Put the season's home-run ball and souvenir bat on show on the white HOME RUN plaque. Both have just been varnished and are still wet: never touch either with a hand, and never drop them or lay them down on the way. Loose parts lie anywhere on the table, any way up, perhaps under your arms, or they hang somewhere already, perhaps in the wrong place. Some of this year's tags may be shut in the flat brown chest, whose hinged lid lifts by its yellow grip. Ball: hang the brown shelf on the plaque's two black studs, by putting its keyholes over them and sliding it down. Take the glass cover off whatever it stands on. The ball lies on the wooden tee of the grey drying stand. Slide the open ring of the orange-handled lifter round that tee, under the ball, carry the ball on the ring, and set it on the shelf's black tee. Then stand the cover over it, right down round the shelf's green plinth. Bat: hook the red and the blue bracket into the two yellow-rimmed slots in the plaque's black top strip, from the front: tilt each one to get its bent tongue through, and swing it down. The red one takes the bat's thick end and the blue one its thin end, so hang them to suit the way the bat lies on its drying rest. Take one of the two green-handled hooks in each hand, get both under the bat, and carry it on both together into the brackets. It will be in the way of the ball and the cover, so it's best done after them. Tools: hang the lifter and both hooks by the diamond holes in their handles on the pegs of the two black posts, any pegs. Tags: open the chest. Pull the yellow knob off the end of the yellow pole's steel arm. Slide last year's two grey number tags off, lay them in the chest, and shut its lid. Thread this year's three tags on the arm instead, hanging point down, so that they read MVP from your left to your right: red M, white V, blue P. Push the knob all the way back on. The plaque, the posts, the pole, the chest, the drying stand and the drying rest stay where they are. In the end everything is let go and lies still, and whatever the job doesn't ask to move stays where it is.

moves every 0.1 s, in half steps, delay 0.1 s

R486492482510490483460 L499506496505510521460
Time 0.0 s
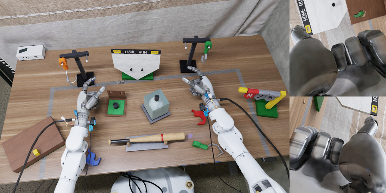C562 R550720400408497539466459415095e606695263 L451718384578490561449547572094e434694239

R471486463519480466460 L499512492510520540460
R458476443529468452471 L495510489517528561477
R445472431537462443490 L500502488524536572500
R445470433539460439495 L504498486525540576500
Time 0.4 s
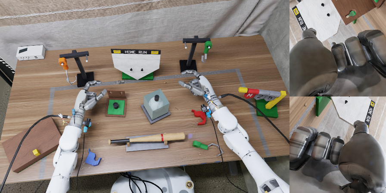C562 R543717390405522522475487404042e613691264 L454721380588516544453518586048e430689245

R444468439539460439500 L506496489525540578500
R449466448539460437500 L512494486525542578500
R451468450539460437500 L516494486525544578500
R456470457539460439500 L518496486523544578500
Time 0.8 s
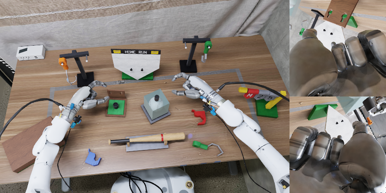C562 R533712379420559508504520402042e623681267 L458724375577559524483483597048e424680256

R455472461539460439500 L522498485523542576500
R458472468541460439500 L527502484523542578500
R458472470541460439500 L533510483521542580500
R462476472541460439500 L531514484521536578500
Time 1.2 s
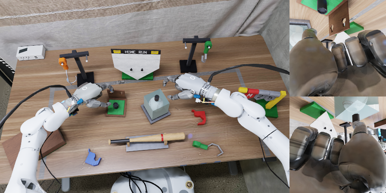C562 R525710372452587511543534417042e626672275 L462728371539591516525472593048e417671259

R459476474539458439500 L530518486522534574500
R461480478539458437500 L528516486516528559500
R460480480541458439500 L528512490514520544500
R460486480541458439500 L525518494519522553500
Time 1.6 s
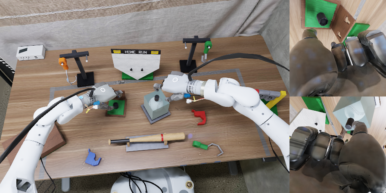C562 R520708367489595528578526443042e623665285 L466732369501597524553479582048e414667258

R462494480539458437500 L530528490521528568500
R464502483532464448500 L529526492521528566500
R467510487527470455500 L524520499523526562500
R483510493516484476500 L516512500513514534500
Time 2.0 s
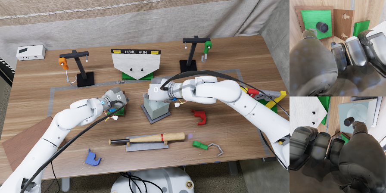C562 R515710365516585551595502468042e615661294 L467739369461582541571498570048e415668259

R489502492505492493500 L519504495503506508500
L504496501
L500496502
hold
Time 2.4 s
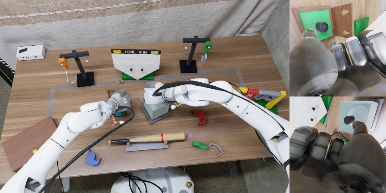C562 R513710364516583553596500471042e613661296 L470739368460581543573500568047e416669260

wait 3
R506520511500502500500 L489520508
R511540520 L480538515
R512546518 L476542515
R508540513 L482534514
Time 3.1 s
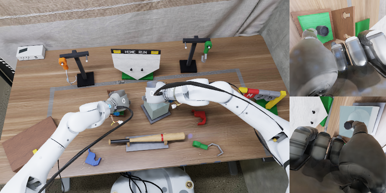C562 R515715368517583554595500470042e612661296 L467744371459580544574500568047e417669260

R502528512 L488524512
R503524510 L490520511
R499516504498502500460 L497512508500498500460
R500508500500502500460 L499506504500498500460
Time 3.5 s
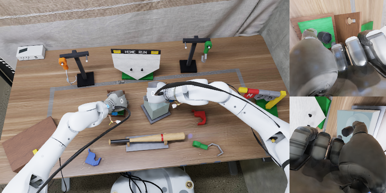C562 R516719370517583553595500470017e612662296 L465748373459580544573500568023e418670261

R498502498500500502486 L502502500500500500481
R499504496500500500486 L500502500500500500481
R499504496498500500486 L498502500500500500481
R498504498
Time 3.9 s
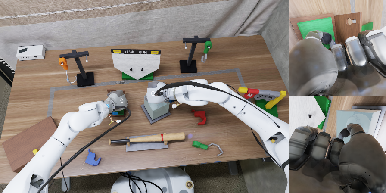C562 R516719370517583554595500469017e612663296 L465748373459580544573500568023e418670262

R500504498
R498504498
R500502498
R500502498
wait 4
R500490500500500502490
R500478502
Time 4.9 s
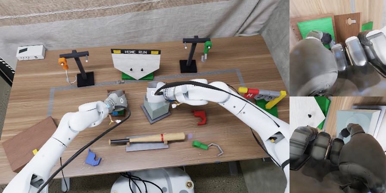C562 R515719370517583553595500470017e612662296 L465748373459580544573500568023e418670262

R501456506501500504490
R500436512
R498416516506502503490
R495406518506502503490 L500500502
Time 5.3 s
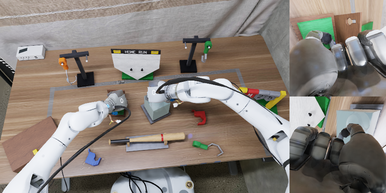C562 R516712368516585551595500470017e612660297 L465748373459580544573500568023e418669262

R496404516506500503490 L502470502
R498406516506502503490 L504438503
R498400514506502503490 L519434509
R498396514506502503490 L532442519504502499490
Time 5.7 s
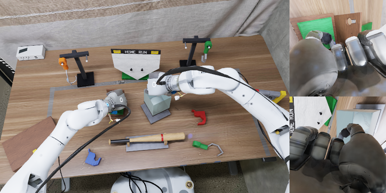C562 R516698369516585550595500470017e612654300 L465741373458580543572501569023e419669263

R507414519506502503490 L570466534
R515436520 L604474551504500499490
R554468530504506501490 L614480565
R587484541504512501490 L603484569
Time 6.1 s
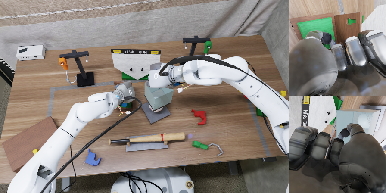C562 R519688370516584551595500470017e615650300 L480737381459580544572500569023e426668271

R618494549504522501490 L567482564
R631500547502530500490 L547478555502498500490
R639496546502538500490 L525482554
R637490544504540503490 L516486555502500498490
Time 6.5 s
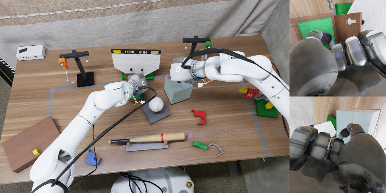C562 R545690379526584547588499452017e624648293 L490736392458580543572500570023e437666280

R621482542504538503490 L509486538
R606480538504536503490 L506488515
R557480524504522503490 L508492503
R523484511504510501490 L508496501
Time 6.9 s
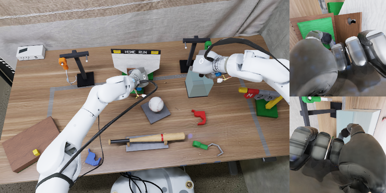C562 R565690385536584540575500434017e631646287 L490735396458580544571499570023e441664284

R497484506 L508496501
R499484506 L506494501
R501482508 L504496501
R499482508 L504496501
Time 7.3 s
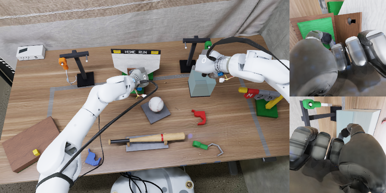C562 R565690385536584540575500434017e632646286 L490735396458580544572499570023e441664284

R499486506 L504498501
R499490504
R500494502
hold
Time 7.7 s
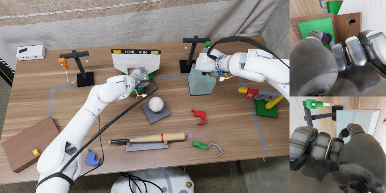C562 R565688385536584541575501433017e632646286 L490735396458580544572499570023e441664284

hold
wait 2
L500498502500502502490
L502496502
L499498506
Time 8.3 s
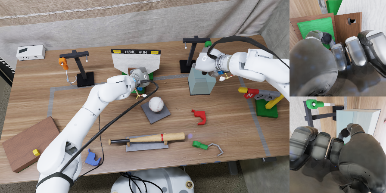C562 R565688385536584541575501433017e632646286 L491734396459579545572499569023e441664284

L497502508
L497502510
L497500510
L498500512
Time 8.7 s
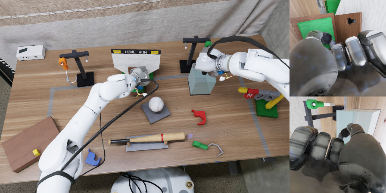C562 R565688385536584541575501433017e632646286 L491734398458579544572500569023e443663285

L498500514
L499500508
L497498504
hold
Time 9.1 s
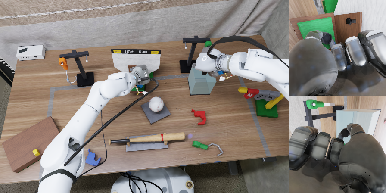C562 R565688385536584541575501433017e632646286 L491734399458579544572499569023e444662286

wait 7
L498504500
L498508500
L498510500
L500510500
L502512500
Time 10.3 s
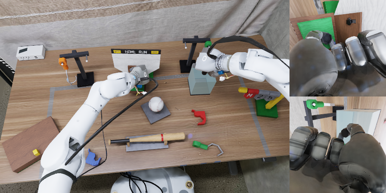C562 R565688385536584541575501433017e632646286 L490735400458579544572499569023e444662286

L502514498
L500510498
L500506498
L500506498
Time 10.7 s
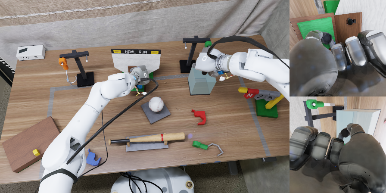C562 R565688385536584541575501433017e632646286 L491736400458579545572499569023e445662287

L500506498
L500504498
L500504498
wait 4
L500504500
L500508500
L500512500
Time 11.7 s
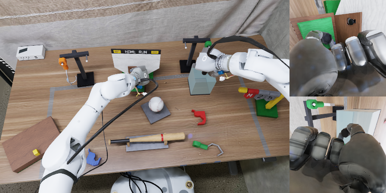C562 R565688385536584541575501433017e632646286 L491737400458579545572499569023e445662286

L500512500
L500508500500498500526
L500504500500498500526
L500502500500500498519
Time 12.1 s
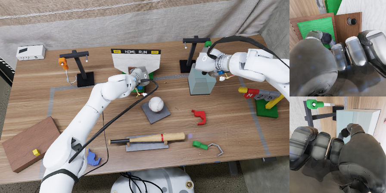C562 R565688385536584541574501433017e632646286 L491738399458579544572499569040e445663286

L502496502
L514468486
L527440470
L504416458513508496508
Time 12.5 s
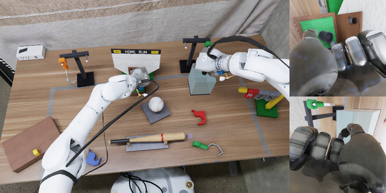C562 R565688385536584541574501433017e632646286 L493734396458580544572500570042e440663283

L464410452525514494508
L401428455535514497505
L372440461543514498500
L353456471542514504500
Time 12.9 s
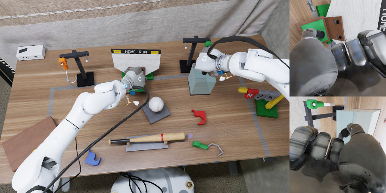C562 R565688385536584541575501433017e632646286 L481717390467568566579481559049e421664268

L350466476541514510500
L346472486538512516500
L346474492536512517500
L344474500531516523500
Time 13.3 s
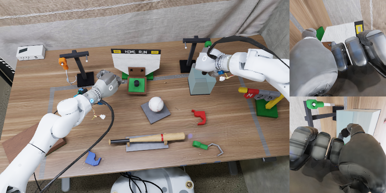C562 R565688385536584541574501433017e632646286 L453709387471542586587473542049e406660251

L339472507529516526500
L342464516522514531500
L348458518517512535500
L373448524511508534500
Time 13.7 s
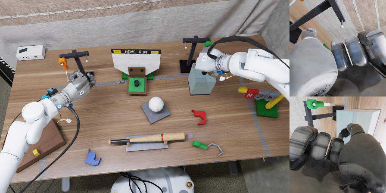C562 R565688385536584541574501433017e632646286 L425704389477523595596488527049e403655247

L395446525504504531500
L445460518502502516500
L478474511
L499490504
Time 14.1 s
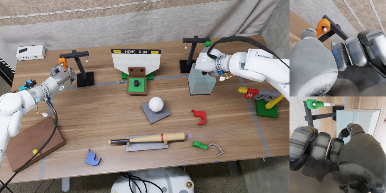C562 R565688385536584541574501433017e632646286 L411698392475518595597500525049e402651249

L502496502
L502494502
L502494502
L500496502
hold
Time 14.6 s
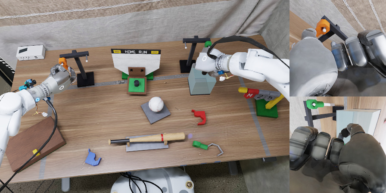C562 R565688385536584541574501433017e632646286 L412697392476518595597500525049e402651250

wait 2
L495502521498498500500
L489504545496496499500
L491504549
L492502541498498500500
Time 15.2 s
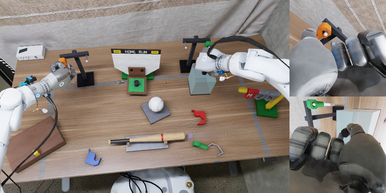C562 R565688385536584541574501433017e632646286 L410698398474519595597501526049e405652255

L493504531
L494502525
L498502514500500500460
L499500506500500500460
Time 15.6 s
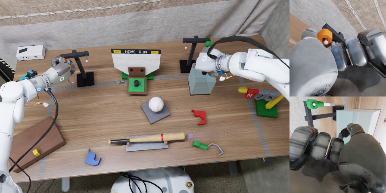C562 R565688385536584541574501433017e632646286 L409699402474520594596501526028e408653261

L500500502500500500474
L500500500500500500476
L500500500500500500476
L500500500500500500476
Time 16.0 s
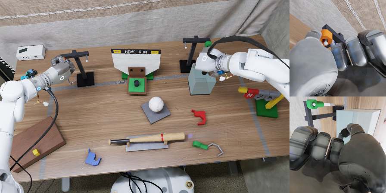C562 R565688385536584541574501433017e632646286 L409699403474520594596501526027e409653262

L500496500
L500492500498500498490
L500492500
L498494500
L499498490
L503498478
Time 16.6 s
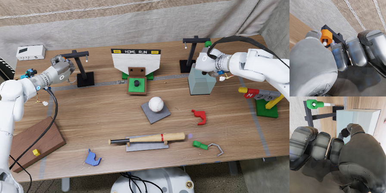C562 R565688385536584541574501433017e632646286 L409698402474521594597500526027e408652261

L502502470
L503506468
L505506468
L504506472
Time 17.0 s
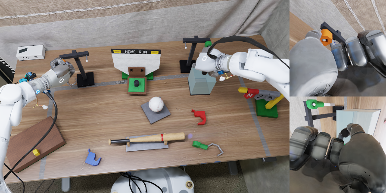C562 R565688385536584541574501433017e632646286 L410697397474521594596500526027e405652256

L501504480
L500504484
L500502484
L501502482
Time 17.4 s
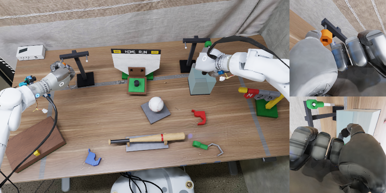C562 R565688385536584541574501433017e632646286 L411698394474521594597500526027e403651252

L501502482
L501502482
L502502486
L501502494
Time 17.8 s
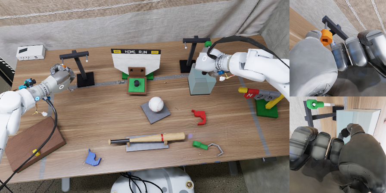C562 R565688385536584541574501433017e632646286 L411698391474521594596500526027e402650249

hold
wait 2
L536502491500506498490
L573504484500514498490
L613508476500520500490
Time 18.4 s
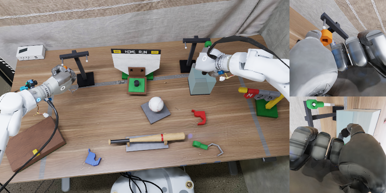C562 R565688385536584541574501433017e632646286 L418698390478521595597499522027e401650248

L630510470500522500490
L639516460498524500490
L636522455498524500490
L632524450498520500490
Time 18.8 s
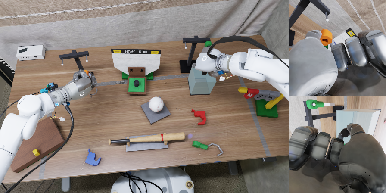C562 R565688385536584541574501433017e632646286 L443699383493520598600499507027e401652246

L633524447498516500490
L636526441498514500490
L634528437498510500490
L633528434498508500490
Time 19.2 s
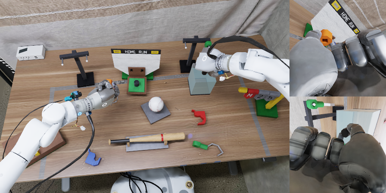C562 R565688385536584541574501433017e632646286 L468703374500520598600500500027e402654245

L635526431498506500490
L634522428
L636520427
L633512430e527550510
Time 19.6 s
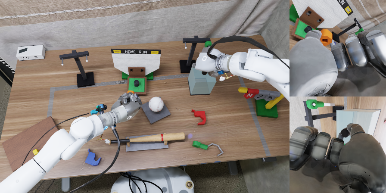C562 R565688385536584541574501433017e632646286 L492707362501520598600500499027e404660245

L631506434e534556517
L601506456
L574512474498500498490
L537522509
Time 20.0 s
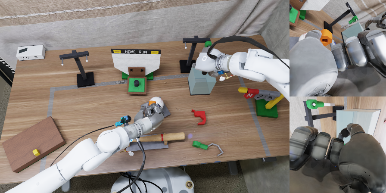C562 R565688385536584541574501433017e632646286 L511708354501521598600500499027e410668248

L522522531
L502514529
L500500514
hold
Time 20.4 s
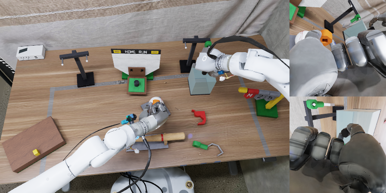C562 R565688385536584541574501433017e632646286 L514711357502522598600499499027e413671251

hold
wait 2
L500502514500502502490
L500502528
L500500538
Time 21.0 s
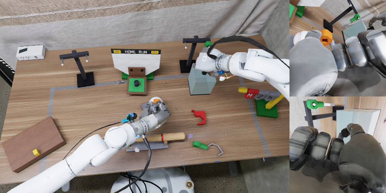C562 R565688385536584541574501433017e632646286 L514711360503522598600500497027e414671253

L502498539
L505500537
L503498537
L502492525
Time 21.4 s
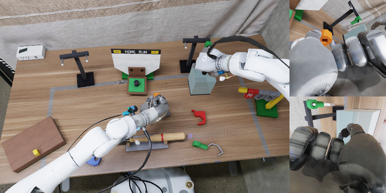C562 R565688385536584541574501433017e632646286 L515711367503522598600500497027e416671257

L502484514
L501480506
L499476504
L500472502
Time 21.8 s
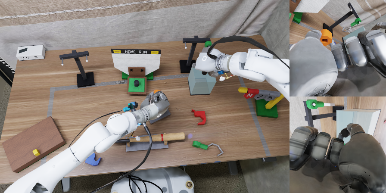C562 R565688385536584541574501433017e632646286 L515709368503522597600500497027e417671259

L498470500
L498476502
L499484504
L497492504
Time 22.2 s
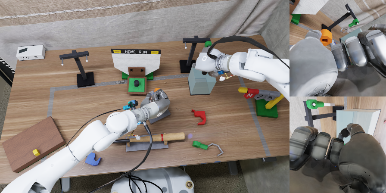C562 R565688385536584541574501433017e632646286 L515706368503522597600500497027e417669260

L498494502
L500494502
L500494502
L500494502
L500496502
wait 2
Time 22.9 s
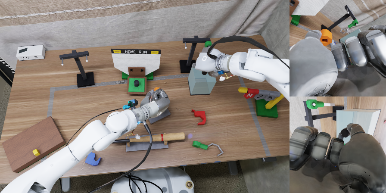C562 R565688385536584541574501433017e632646286 L515705368502522598600500497027e416669260

hold
L500476500502502500490
L500450502
L495442503
L491448505
L460470512502498502490
